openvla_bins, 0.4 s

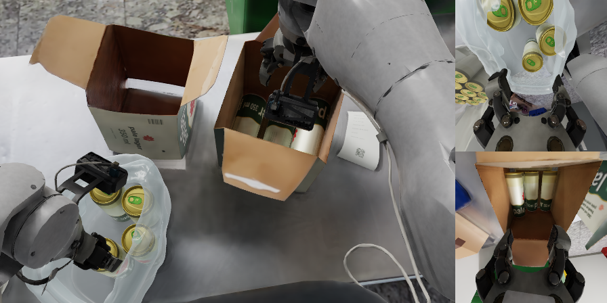R 104 -115 729, 0 36 93, -95 -28 11, 73. L -211 151 693, 1 35 94, 88 44 -17, 86. Camera 912, 0 -35 -94

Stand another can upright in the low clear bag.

128 128 128 128 128 128 153 150 97 61 170 188 74 183
